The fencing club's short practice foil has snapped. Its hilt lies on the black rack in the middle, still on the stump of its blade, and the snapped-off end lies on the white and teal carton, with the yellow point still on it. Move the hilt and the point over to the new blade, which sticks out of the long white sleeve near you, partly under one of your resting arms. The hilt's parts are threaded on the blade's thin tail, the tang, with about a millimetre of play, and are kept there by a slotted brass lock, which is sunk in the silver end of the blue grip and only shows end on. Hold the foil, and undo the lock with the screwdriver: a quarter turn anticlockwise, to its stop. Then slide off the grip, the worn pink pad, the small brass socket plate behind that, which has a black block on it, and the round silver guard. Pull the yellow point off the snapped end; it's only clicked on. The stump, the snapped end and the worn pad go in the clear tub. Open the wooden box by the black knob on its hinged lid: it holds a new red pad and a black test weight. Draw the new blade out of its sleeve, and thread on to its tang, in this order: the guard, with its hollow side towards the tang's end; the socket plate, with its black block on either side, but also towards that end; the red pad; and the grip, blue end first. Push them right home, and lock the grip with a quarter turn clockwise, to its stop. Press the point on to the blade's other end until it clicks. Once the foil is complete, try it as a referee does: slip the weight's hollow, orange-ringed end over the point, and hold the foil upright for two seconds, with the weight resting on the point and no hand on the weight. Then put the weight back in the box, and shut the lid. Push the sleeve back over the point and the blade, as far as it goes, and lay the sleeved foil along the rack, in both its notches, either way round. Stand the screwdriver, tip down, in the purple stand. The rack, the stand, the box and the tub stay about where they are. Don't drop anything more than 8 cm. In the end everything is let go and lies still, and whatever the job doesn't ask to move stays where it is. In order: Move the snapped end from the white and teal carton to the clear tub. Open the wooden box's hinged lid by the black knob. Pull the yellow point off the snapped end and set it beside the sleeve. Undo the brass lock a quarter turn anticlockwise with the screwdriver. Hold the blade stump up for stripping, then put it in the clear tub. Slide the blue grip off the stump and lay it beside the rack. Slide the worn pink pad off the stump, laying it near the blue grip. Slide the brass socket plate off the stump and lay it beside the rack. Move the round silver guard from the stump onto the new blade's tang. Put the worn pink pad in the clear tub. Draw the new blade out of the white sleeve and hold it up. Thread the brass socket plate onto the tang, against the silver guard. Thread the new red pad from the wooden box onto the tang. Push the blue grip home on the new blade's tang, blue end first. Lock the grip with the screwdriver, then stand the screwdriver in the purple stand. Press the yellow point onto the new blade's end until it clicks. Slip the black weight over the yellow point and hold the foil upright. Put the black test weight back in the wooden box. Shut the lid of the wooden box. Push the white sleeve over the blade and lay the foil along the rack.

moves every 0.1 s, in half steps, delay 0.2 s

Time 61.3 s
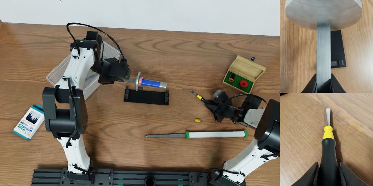C566 R585734337442556559571499571024 L488699351561579499480514403014

R496506492
R498506494
R498506496
R498506496
R498506496
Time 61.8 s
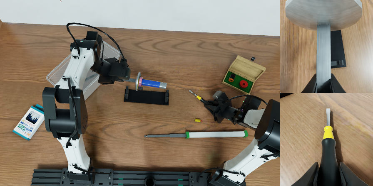C566 R584734337441555559570499571024 L488699351561579499480514403014

R498506496
R498506496
R500506496
R500506496
R500506498
R500506498
R500506498
R502506498496502500522
R502506498496502500522
R502504500498502498515
R508502506
R508504504
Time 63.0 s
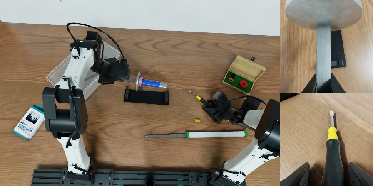C566 R583734336439553558569501572045 L488699351561579499480514403014

R508504504498502494500
R515472515504502492500
R519440525507502490500
R503398528509498488500
R490360535517492487500
R490366547527490489500
R463366552531482488500
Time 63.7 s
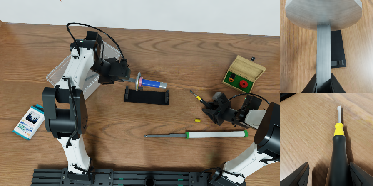C566 R582731332440560553570507571045 L488699351561579499480514403014

R430372540526474491500
R402360537526468491500
R436376541530478493500
R432376539528478495500
R417376530524474495500
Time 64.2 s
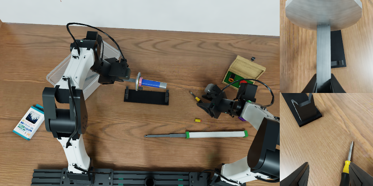C566 R571716334437563546558499581045 L488699351561579499480514403014

R391356531526466493500
R426372534528478497500
R435384531526482499500
R435396523520482499500
R421392524520476499500
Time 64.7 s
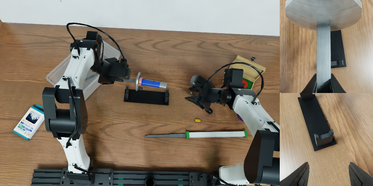C566 R556704336434566536544494590045 L488699351561579499480514403014

R407376527522472499500
R393370523522470499500
R399394523520474501500
R417422520516480505500
R439444517510488505500
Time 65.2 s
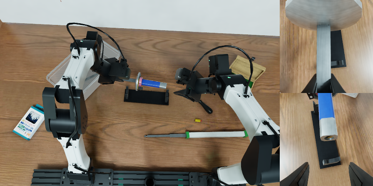C566 R540692338433570526527490596045 L488699351561579499480514403014

R447448515510490505500
R457442512512492507500
R465446512512496509500
R471452513511498511500
R471456515511498511500
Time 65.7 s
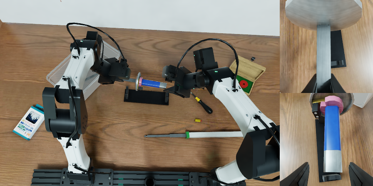C566 R531691339434572522520489597045 L488699351561579499480514403014

R471460513511496511500
R469462512511496511500
R468464510511496511500
R472462507509496512500
R476462503507496512500
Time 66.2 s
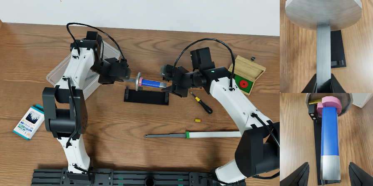C566 R530692341435572523521488597045 L488699351561579499480514403014

R478460503507496512500
R478458503509496512500
R478458501509496512500
R478458501509494512500
R482460499507494512500
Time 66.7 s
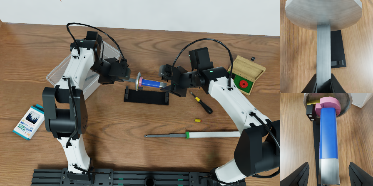C566 R529693342435572523522489597045 L488699351561579499480514403014

R486460501509496512500
R488464503508496510500
R492468502506498506500
R496472502506498504500
R498480500
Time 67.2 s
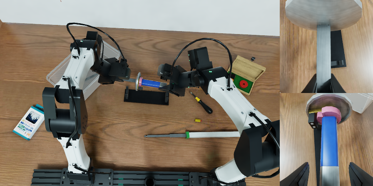C566 R527691342432569523520488597045 L488699351561579499480514403014

R502492498
hold
R502504500
R502504500
R502504500
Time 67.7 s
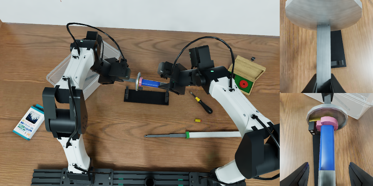C566 R526687342430567524520486597045 L488699351561579499480514403014

R502504500
R502504500
R502504502
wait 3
R494526498498500498500
R488548495494500498500
R480558499494500498500
R478572497490502497500
R480570503490504497500
R486566503490504497500
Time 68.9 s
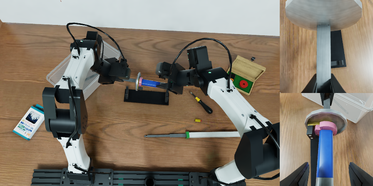C566 R523688343429565526519482597045 L488699351561579499480514403014

R494558500488504495500
R500554494486504495500
R502548494488504495500
R504546494488504495500
R504544492490504495500
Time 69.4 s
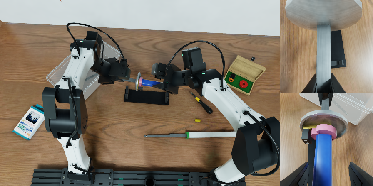C566 R520691345428565526519481596045 L488699351561579499480514403014

R504544492490504495500
R504540494490502497464
R502526496494502498464
R502510498498500498483
R502506500498502498488
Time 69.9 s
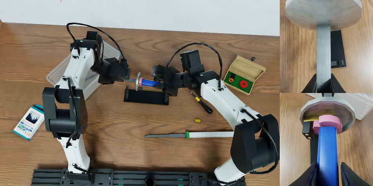C566 R521696344430567525520485597025 L488699351561580499481514403014

R502504500498500498488 L502496498
R504504500498500498488
R502504500
R502504500
R526494499502502500490
R548486498504504500490
R568484493
R583484488508502500490 L502496500
R585482486510500500490
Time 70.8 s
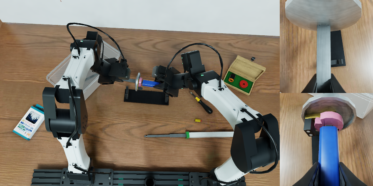C566 R523696343429567523520488597023 L487699351560580499480513403014

R585482486512498497490
R583480488514498497490
R583478488514498499490 L496500502
R561492479514494501490 L496500502
R539506470514492505490 L496500502
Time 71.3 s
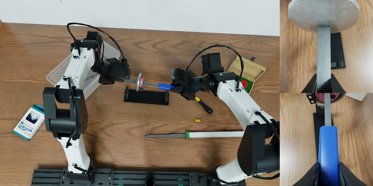C566 R540698340431569522523492597023 L488699351561579498480513403014

R504520462510488509490
R482524463507488512490
R470526465505488514490
R471516473505490514490
R466524470503490516490
